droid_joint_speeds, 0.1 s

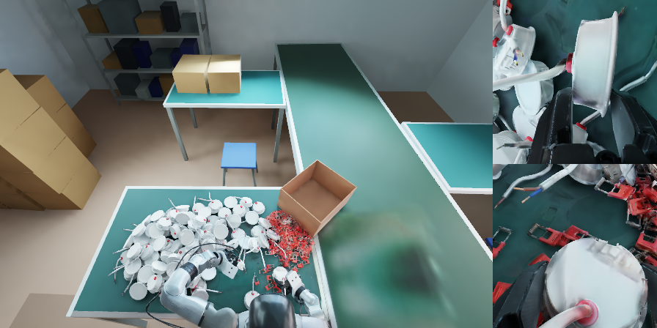R joints 17 -22 10 -40 9 35 26, 215 -72 41, 67 59 -45, 65 -76 -2, 62. L joints -100 90 -119 -12 -11 -23 -26, 257 140 73, 23 -49 -84, -70 51 -50, 24. Camera -41 54 1085, 65 4 -76, 4 -100 -1

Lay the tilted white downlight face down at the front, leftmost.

[0.28, -0.09, -0.16, -0.03, 0.06, -0.25, 0.11, 0.37, 0.33, 0.41, -0.13, -0.43, 0.53, 0.14, 0.87, 0.86]
